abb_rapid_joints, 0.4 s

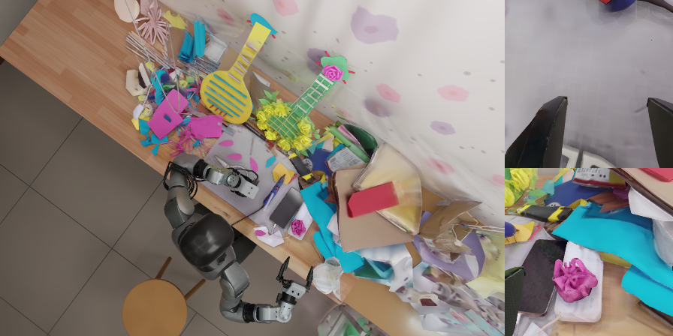R joints 19 -20 -63 -37 35 38 70, 175 -274 185, 88 40 -26, 40 -91 -6, 82. L joints -48 52 -36 -37 -51 77 -15, 218 42 56, 17 -51 -84, -95 -31 0, 43. Camera 219 21 1373, 5 6 -100, 74 -67 0
T_ROB_R: MoveAbsJ [18.8,-19.9,-63.3,-36.6,35.0,37.8,70.2], vmax, fine, tool0;
T_ROB_R: g_MoveTo 81.8;
T_ROB_L: MoveAbsJ [-48.2,51.5,-36.2,-37.3,-50.7,77.4,-15.1], vmax, fine, tool0;
T_ROB_L: g_MoveTo 43.0;

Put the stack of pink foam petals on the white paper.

T_ROB_L: MoveAbsJ [-32.3,64.9,-18.9,-11.6,-39.3,64.0,-30.6], vmax, fine, tool0;
T_ROB_L: g_MoveTo 43.1;
